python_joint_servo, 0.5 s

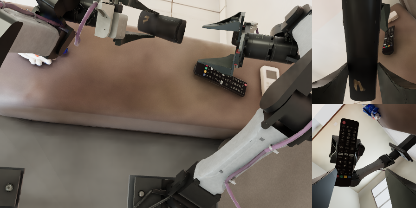R joints -29 122 93 -89 -61 7, 338 -241 335, 22 88 -43, -67 -18 -72, 78. L joints -25 115 55 73 69 23, 348 -105 353, -8 -99 8, -82 2 -58, 45. Camera 11 15 868, 29 -25 -92, 5 -96 27
right.servo_j([-0.498, 2.132, 1.630, -1.552, -1.066, 0.115])
right.gripper.move(0.078)
left.servo_j([-0.444, 2.009, 0.959, 1.281, 1.202, 0.404])
left.gripper.move(0.045)

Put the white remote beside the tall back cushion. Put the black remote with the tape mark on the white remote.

right.servo_j([-0.421, 2.094, 1.541, -1.532, -1.202, 0.304])
right.gripper.move(0.077)
left.gripper.move(0.000)
